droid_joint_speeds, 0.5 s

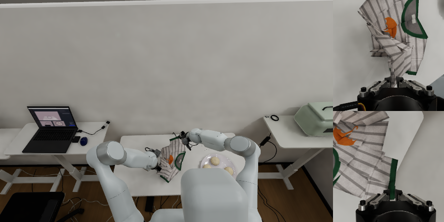R joints 47 72 -109 74 34 -5 -17, 703 -25 232, 53 35 -78, 63 45 63, 12. L joints -70 -68 131 -114 -139 17 -10, 435 151 193, 18 -14 -97, -55 -84 1, 12. Camera -82 76 1356, 70 0 -72, -2 -100 -2

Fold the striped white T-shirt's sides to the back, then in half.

[-0.32, 0.19, 0.14, -0.45, -0.04, 0.07, -0.24, 1.00, 0.30, 0.09, -0.02, 0.41, 0.24, 0.11, 0.30, 1.00]
